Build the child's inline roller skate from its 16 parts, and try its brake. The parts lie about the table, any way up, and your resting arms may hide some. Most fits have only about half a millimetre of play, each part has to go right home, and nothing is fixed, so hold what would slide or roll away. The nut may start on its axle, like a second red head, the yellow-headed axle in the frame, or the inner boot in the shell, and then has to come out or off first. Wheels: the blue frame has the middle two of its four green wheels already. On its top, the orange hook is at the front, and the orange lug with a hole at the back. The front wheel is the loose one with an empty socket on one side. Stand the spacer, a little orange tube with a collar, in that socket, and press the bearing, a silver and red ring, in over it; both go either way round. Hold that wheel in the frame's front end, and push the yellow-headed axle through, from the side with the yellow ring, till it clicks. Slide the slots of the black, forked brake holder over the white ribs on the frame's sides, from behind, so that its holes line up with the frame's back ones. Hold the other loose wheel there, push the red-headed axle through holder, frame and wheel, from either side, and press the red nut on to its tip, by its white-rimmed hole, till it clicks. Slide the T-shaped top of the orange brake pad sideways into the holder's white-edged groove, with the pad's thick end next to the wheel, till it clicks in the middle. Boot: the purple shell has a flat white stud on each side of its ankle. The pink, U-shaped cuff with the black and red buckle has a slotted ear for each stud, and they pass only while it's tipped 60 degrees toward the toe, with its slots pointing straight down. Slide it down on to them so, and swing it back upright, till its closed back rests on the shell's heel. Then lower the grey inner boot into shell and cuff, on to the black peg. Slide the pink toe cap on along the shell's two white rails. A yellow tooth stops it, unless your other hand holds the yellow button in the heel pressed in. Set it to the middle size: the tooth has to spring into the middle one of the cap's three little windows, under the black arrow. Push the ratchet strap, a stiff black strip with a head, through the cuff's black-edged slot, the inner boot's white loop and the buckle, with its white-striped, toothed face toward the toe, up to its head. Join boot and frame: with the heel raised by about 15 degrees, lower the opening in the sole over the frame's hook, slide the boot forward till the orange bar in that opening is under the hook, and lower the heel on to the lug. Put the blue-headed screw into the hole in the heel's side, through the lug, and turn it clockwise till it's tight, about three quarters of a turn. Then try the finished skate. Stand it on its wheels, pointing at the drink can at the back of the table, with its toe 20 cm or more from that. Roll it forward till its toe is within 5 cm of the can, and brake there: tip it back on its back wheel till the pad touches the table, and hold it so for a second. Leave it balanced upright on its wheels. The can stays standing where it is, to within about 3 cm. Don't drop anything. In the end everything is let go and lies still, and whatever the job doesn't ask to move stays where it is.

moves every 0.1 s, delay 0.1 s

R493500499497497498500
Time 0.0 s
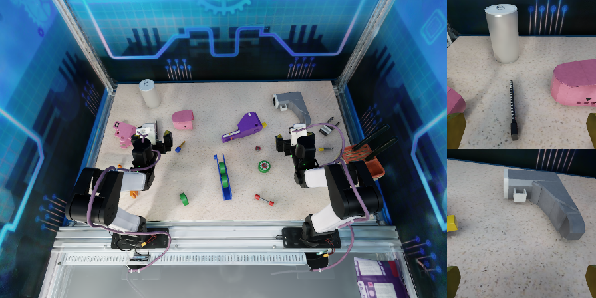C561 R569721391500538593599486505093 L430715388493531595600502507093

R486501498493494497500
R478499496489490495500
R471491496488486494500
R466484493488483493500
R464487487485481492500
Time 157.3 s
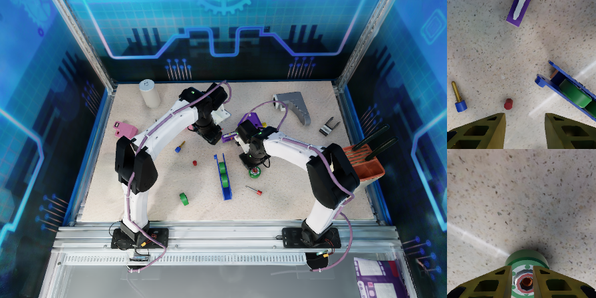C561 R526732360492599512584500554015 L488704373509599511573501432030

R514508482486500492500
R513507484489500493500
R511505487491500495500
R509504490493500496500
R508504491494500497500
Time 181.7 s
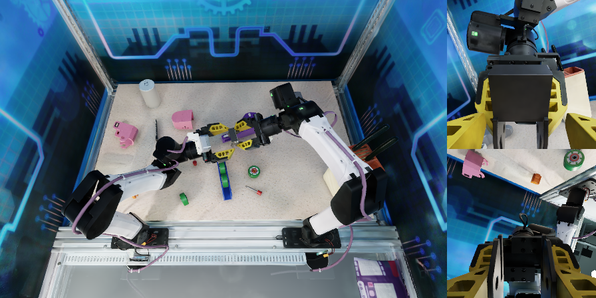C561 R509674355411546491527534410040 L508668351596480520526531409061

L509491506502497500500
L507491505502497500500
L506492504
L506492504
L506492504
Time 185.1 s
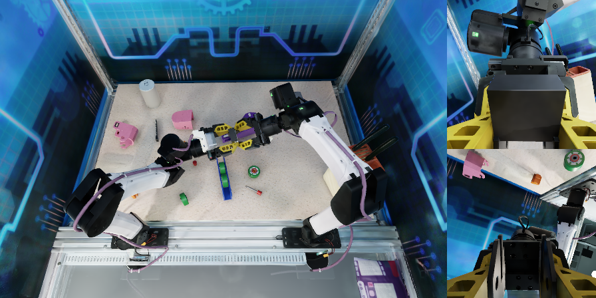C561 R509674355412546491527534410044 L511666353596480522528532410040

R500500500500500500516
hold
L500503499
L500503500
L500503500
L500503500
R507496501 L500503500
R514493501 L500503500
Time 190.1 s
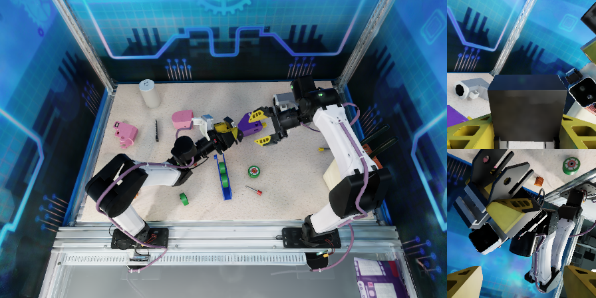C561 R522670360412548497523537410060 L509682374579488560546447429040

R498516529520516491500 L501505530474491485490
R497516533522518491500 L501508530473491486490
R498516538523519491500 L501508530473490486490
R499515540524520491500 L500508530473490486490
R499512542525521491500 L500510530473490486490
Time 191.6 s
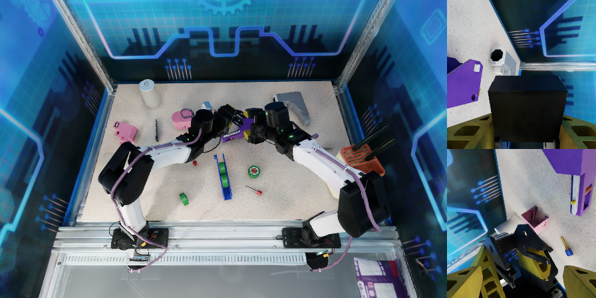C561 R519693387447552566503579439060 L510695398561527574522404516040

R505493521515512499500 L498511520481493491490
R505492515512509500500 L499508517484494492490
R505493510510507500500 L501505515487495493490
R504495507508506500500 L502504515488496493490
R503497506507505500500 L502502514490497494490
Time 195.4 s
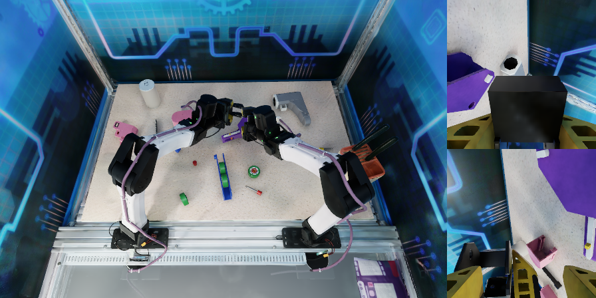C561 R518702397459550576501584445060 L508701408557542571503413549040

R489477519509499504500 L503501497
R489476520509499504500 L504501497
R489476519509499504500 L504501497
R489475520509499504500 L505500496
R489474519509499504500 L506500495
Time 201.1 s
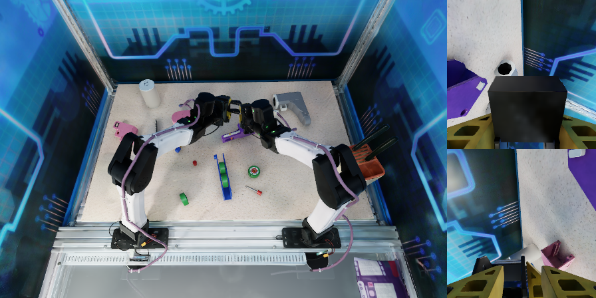C561 R517700404459546579499586449035 L507699411556540573501412548040

R508482480502499502526 L502509493497502503490
R508473482505500503505 L501513492496502504490
R506471482506499504500 L498513494496501504490
R505470482506499504500 L496513496496500504490
R503475485506498504500 L494513498496499504490
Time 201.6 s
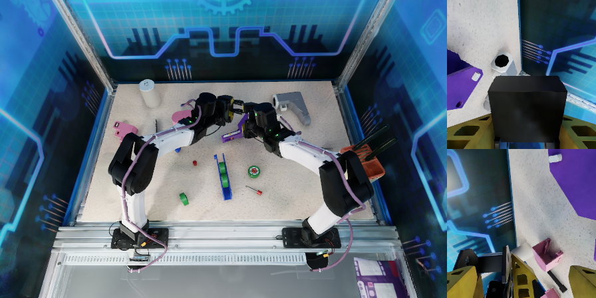C561 R519699399460548578500585447068 L509698409559538571501412547040

R502480488505499504500 L492513499496498504490
R501484490504499503500 L492512500497497504490
R501485492504499503500 L492511501497497504490
R501484492504499503500 L492509501498497503490
R501484492504499503500 L493507501499497503490
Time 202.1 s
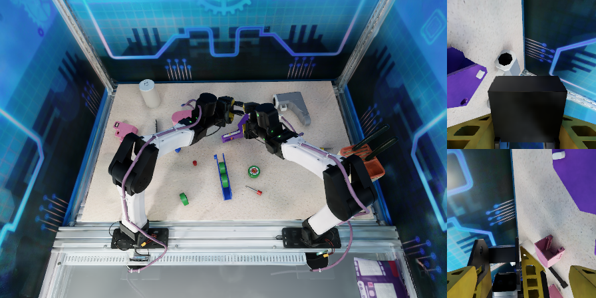C561 R519697398459547578500586449068 L510699408560541569503413549040

R501488493503499502500 L493502504500496501490
R504501495 L488491514504494498490
R503501497 L486490516504493498490
R502501498 L486490516504493498490
R502501498 L488491514504493498490
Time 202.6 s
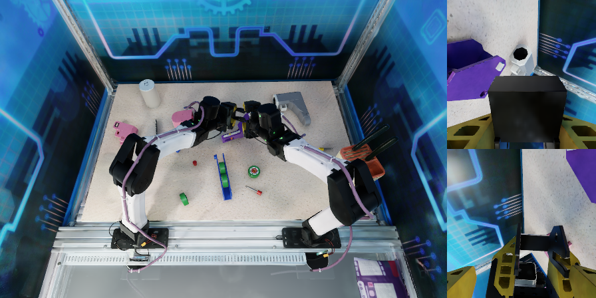C561 R519693396456542579499588452069 L512703404561545565508415552040

R502503499 L489492513503494499490
R502504499 L489492512503494499490
R503508500497502499500 L492493510503496499490
R503518499494502497500 L498493506503498498490
R503521499493502497500 L502493502502500498490
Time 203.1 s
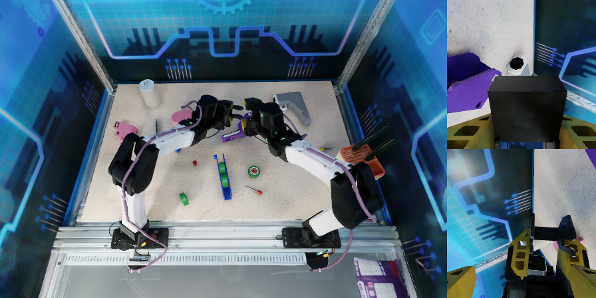C561 R519688396455537581496590457069 L508703407557545569506414551040

R503521499494501496500 L504493501502500498490
R503520499494501496500 L504493501502501498490
R503519499495501496500 L504493501502501498490
R502516500496501497500 L504493501
R502510500497501498500 L503494500
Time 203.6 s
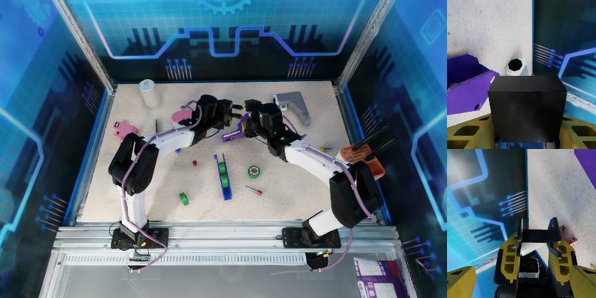C561 R519691396455541580497588453069 L508702408557544569505414551040

R502505500 L503495500
R502502500 L503496499
L503497499
L502498499
L501497500
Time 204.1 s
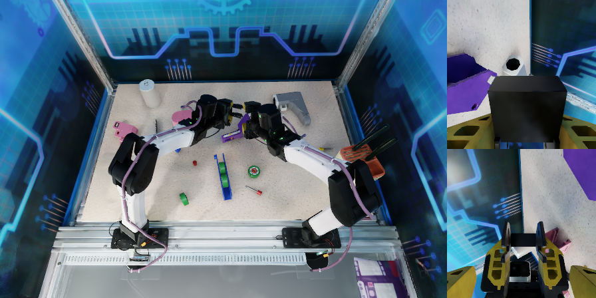C561 R519693396456543579498587451069 L508702408557543570505413550040

L501498500
L501498500
L501498500
L501498500
L501498500
L500498500
hold
L501498500
R497502505 L501498500
R495505509 L501498500
R492507513 L500498500
R490502516 L500498500
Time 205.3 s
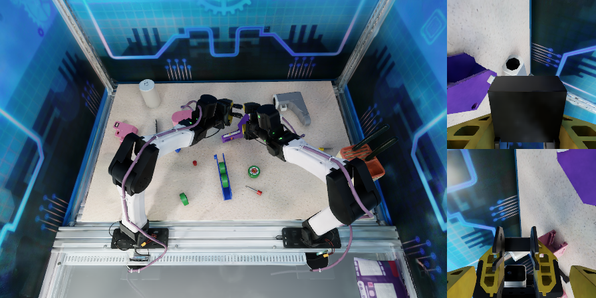C561 R519697396457546578499586449069 L508702408557543570505413550040

R490493518503500502500 L500498501
R489486519505500503500
R489479516506499504500
R490479516506499504500
R490480516506499504500 L502501498
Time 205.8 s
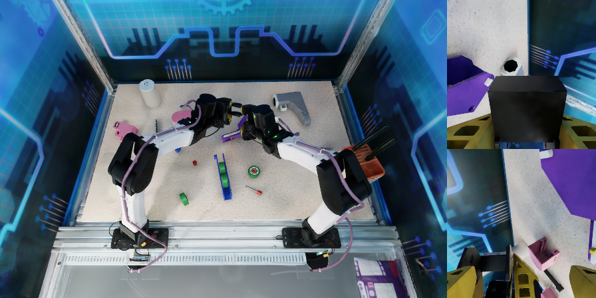C561 R518703399459550577501584446069 L508701409556543571503413550040

R489480517507499504500 L502501497
R489481518507499504500 L504501496
R489479519507499504500 L505501496
R488478519507499505500 L505501495
R490476517508499505500 L506501494500503500490
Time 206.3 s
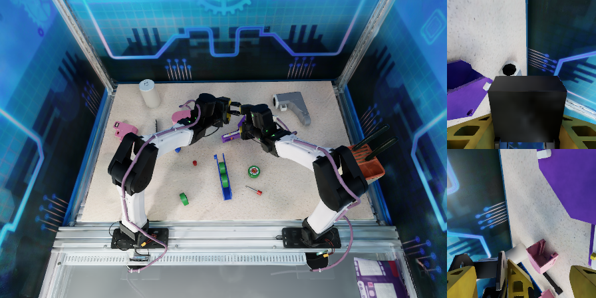C561 R516705401459551576501584445069 L506701410554543572502413549040

R491475515508499505500 L508501493499504500490
R492474515508499505500 L508501493499504500490
R492474515508499505500 L508501493499504500490
R492474515508499505500 L508501493499504500490
R491474514508499505500 L508501493499504500490
R491475513508499505500 L508501493499504500490
R492475513508499505500 L508502493499504500490
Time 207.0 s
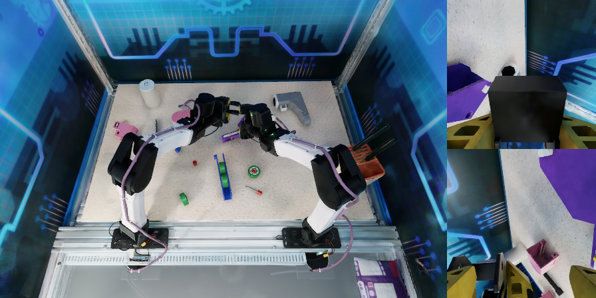C561 R516705401459551576501583445069 L505701411554542573502413549040

R492475513508499505500 L508502493499504500490
R492475513508499505500 L508502493499504500490
R492475513508499505500 L508502493499504500490
R492475513508499505500 L508502493499504500490
R492475513508499505500 L508501493499504500490
R492475513508499505500 L508502493499504500490
R492475513508499505500 L508502493499504500490
R492475513508499505500 L508502493499504500490
R500500500500500500500 L508502493499504500490
L508502493499504500490
L508502493499504500490
L508502493499504500490
R502499496 L508502493499504500490
R504498492 L508502493499504500490
R506497488 L508502493499504500490
R506493485 L507502494499503500490
R506485483 L503501497
R505481482
R504474483503497502500 L496501502
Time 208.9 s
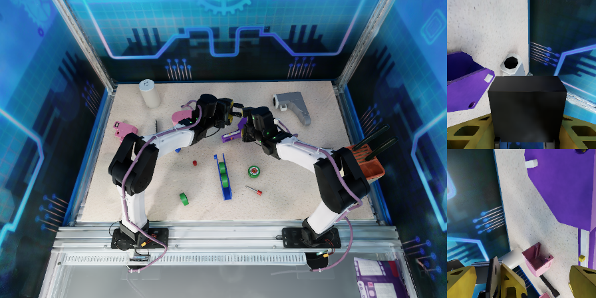C561 R519707398462553576501582443069 L509701408558542569504413550040

R502467485505497503500 L492501505500497501490
R501461487508496504500 L489502508501495501490
R500458488509496505500 L487502509501494502490
R500464490508496504500 L487502509500494502490
R499471491506496503500 L487503509500494502490
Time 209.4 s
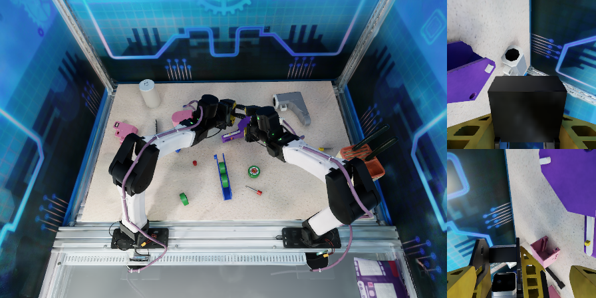C561 R521698395461548578498585447069 L511700406561542567505413549040

R498482494504496502500 L488502508500494501490
R497487497503496501500 L489502507500495501490
R496490500503497501500 L491501506500496501490
R494491503503497501500 L493501505500496500490
R494493505503497501500 L494501504
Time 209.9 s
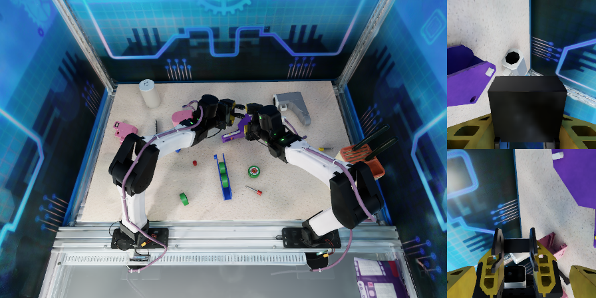C561 R521695395460545579497586449069 L510701407559542568505413549040

R492495507503497500500 L495501503
R493495507503497500500 L497501501
R492492508503497500500
R492490508504497501500
R492488508504497501500
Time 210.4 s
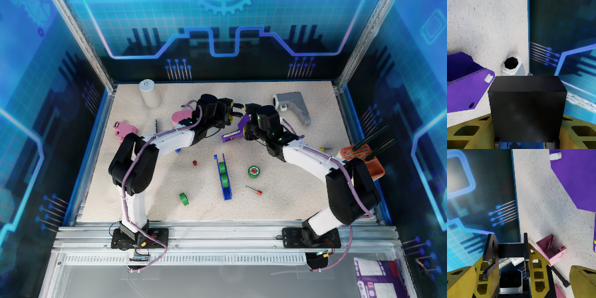C561 R520697397460546579497586449069 L509701408557543570504413549040

R494489505503497501500
R495488504503497501500
R495488503503497501500 L501499500
R495489503503497501500 L502498500
R495489502503497501500 L501498500
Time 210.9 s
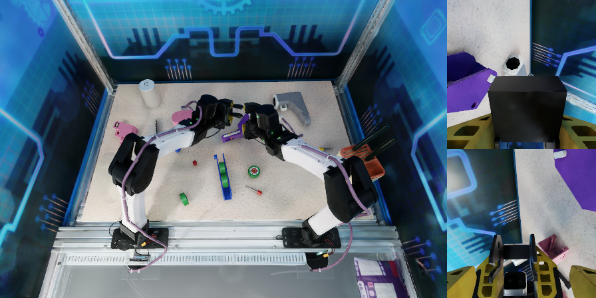C561 R519697397460545579497586450069 L509702408557543570504414550040

R496490502503497500500 L502498500
R497494501 L501498500
R499497500 L501498500
L501498500
L501498500
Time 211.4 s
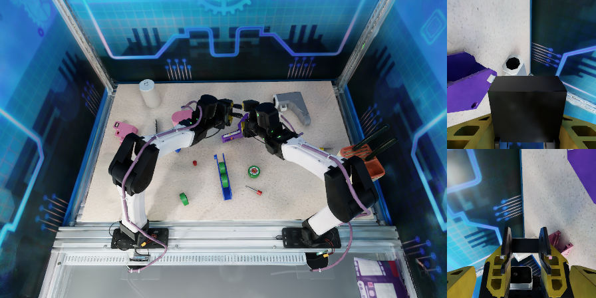C561 R518694398457543579499588452069 L509702408557543570504414550040

L501498500
L501498500
L501498500
hold
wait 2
R500500500500500500522
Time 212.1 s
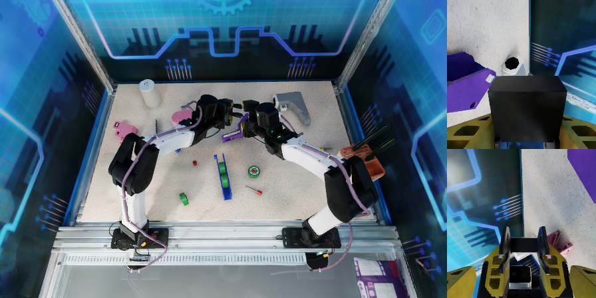C561 R518694398457543579499588452069 L509701408557543570504413550040

R500500500500500500522
R499501504500500500513
R497502507
R495503510499500500500
R494505511
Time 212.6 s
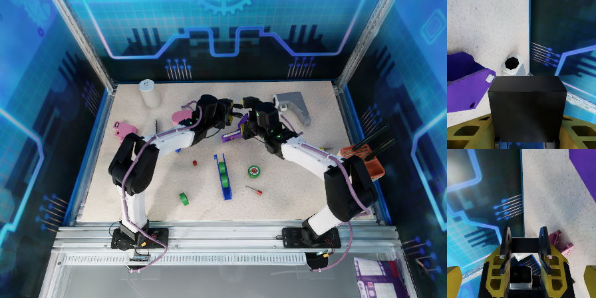C561 R517694398457543579499588452091 L509701408557543570504413550040

R494507511
R495509509
R495508509
R495507509
R496505508
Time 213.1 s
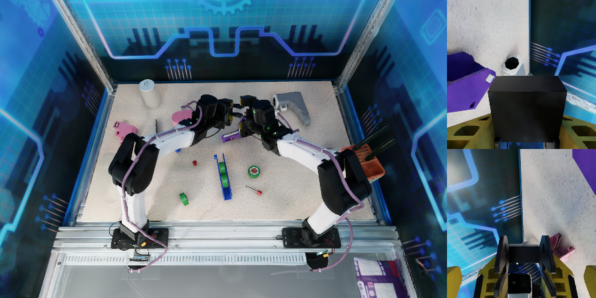C561 R516696402457544579499587451091 L509701408557543570504413550040

R496505508
R496506508
R496506508
R497504506
R498503504
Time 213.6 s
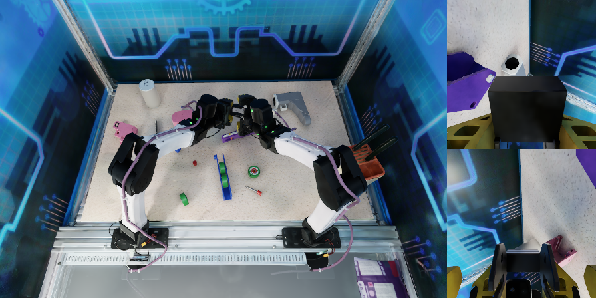C561 R514698404457544579499587451091 L509701408557543570504413550040

R499501503
R499502503
R499502503
R499503502
R499503502
R500502501
hold
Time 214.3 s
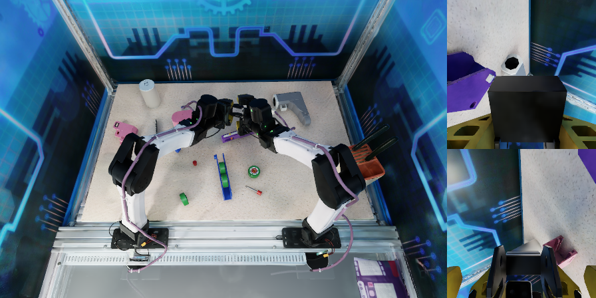C561 R514698405457544579499587451091 L509701408557543570504413550040

hold
hold
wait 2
R500500500499500500460
R500500500499500500460
R500501500499500500460
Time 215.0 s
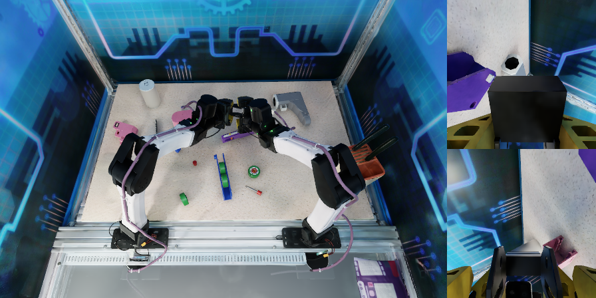C561 R514698405456543579499587451063 L509701408557543570504413550040

R501503499499500500474
R501503499499501500483
R501502500499501500488 L501503499
R501502500499501500488 L500502499
R501502499499500500488 L500502499
R501502499 L500503499
R501502499 L500502499
R501502499 L500502499
R501502500 L500502499
R501502499 L500502499
R501502499 L500502499
R501502500 L500502500
R501502499 L500502499
R501502499 L500502499
R501502500 L500502499
R501502500 L500502500
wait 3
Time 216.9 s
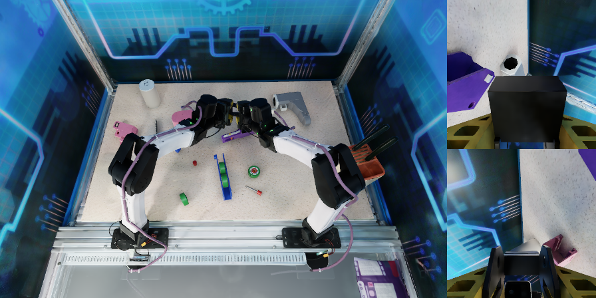C561 R513698405456544578499587451040 L509701408557542570503413550040

L500501500500501501532
L500501500500501501532
L500500500500501500522
R496499498
R496499498 L501498501
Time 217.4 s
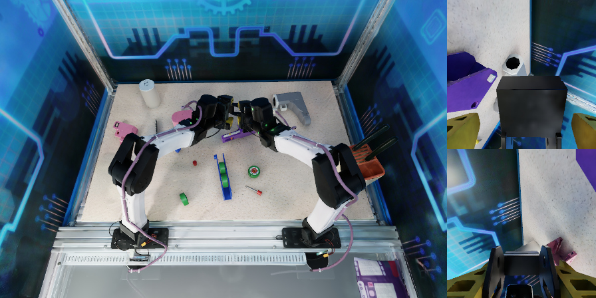C561 R515698405457545578499587450040 L509702408557543570504414550071

R497499498 L500498501
R498499499 L500498501
R498499499 L500498501
L494494494
L488490487
L488491487
L486493485
L486499486
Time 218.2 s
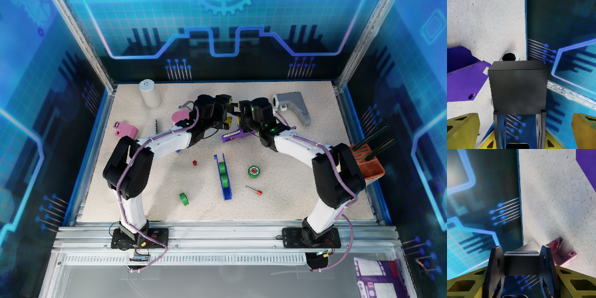C561 R515698405457545578499587450040 L507697405559541570503412548071

L484506485497499502500
L485506487497499502500
L487505489498499502500
L488506490498499502500
L488507491498499502500
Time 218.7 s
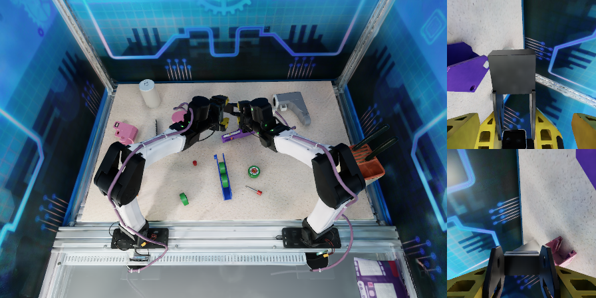C561 R514698405457545578499587450040 L504694401559540570503412548071

L488508491497499502500
L488507491497499502500
L490508491497499502500
L492509493497499502500
L493511495497499502500
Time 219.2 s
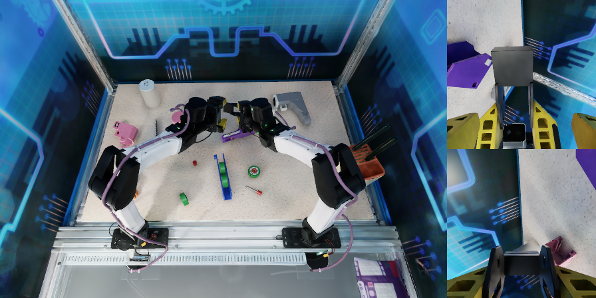C561 R514698405457545578499587450040 L502692398559540571503412547071

L494512496497499502500
L494512497497499502500
L494512497497499502500
L495510498
L496505499
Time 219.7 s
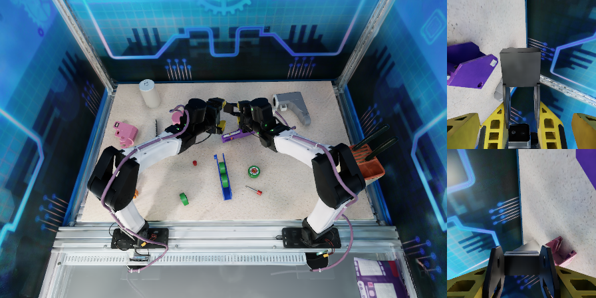C561 R514698405457545578499587450040 L501694397558542570504413549071

L498501500
hold
hold
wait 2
L489504493497500499500
L479508486493500499500
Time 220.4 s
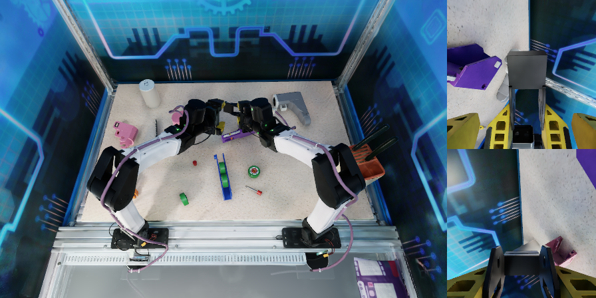C561 R514698405457544578499587450040 L500695397557543570504414550071

L470511479490500498500
L468511475488501496500
L474512476488501496500
L475515475486502496500
L475516474485502496500
